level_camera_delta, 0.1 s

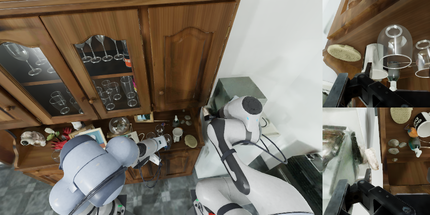R 289 667 489, -3 88 48, -100 1 -7, 88. L -16 939 495, 33 78 54, -87 2 50, 88. Camera 1069, -2 75 66, 100 3 0

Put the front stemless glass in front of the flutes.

L507511507503501501500
